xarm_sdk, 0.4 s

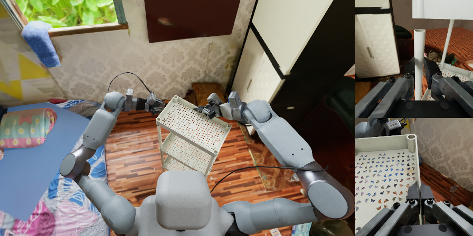R 474 -71 824, 42 74 -53, 86 -50 -2, 3. L 523 29 759, 0 -98 -17, -100 0 -1, 14. Camera -101 27 1624, 55 -2 -84, 0 -100 2
right.set_servo_cartesian([474.5, -71.1, 824.2, -177.3, -58.1, 57.5])
right.set_gripper_position(25)
left.set_servo_cartesian([522.7, 29.3, 758.8, -178.0, -79.9, -91.7])
left.set_gripper_position(120)

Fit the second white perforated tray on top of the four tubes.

right.set_servo_cartesian([475.7, -71.4, 814.5, -175.4, -56.2, 55.8])
right.set_gripper_position(0)
left.set_servo_cartesian([522.4, 29.2, 758.7, -178.2, -79.9, -91.6])
left.set_gripper_position(0)
